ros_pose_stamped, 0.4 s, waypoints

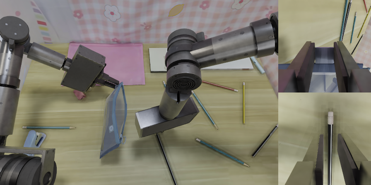R 365 0 59, 0 1 -100, 26 -96 -1, 12. L 533 148 85, -7 -81 -58, 15 -58 80, 16. Camera 212 81 586, 49 -4 -87, -4 -100 2
right_pose: {position: {x: 0.3654, y: 0.0002, z: 0.0593}, orientation: {x: -0.991, y: -0.134, z: -0.002, w: 0.006}}
right_gripper: {position: 0.0117}
left_pose: {position: {x: 0.5331, y: 0.1478, z: 0.0847}, orientation: {x: 0.887, y: 0.051, z: -0.068, w: 0.453}}
left_gripper: {position: 0.0158}

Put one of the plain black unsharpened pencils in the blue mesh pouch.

right_pose: {position: {x: 0.3032, y: -0.0154, z: 0.0266}, orientation: {x: -0.991, y: -0.134, z: -0.005, w: 0.003}}
right_gripper: {position: 0.0110}
left_gripper: {position: 0.0000}
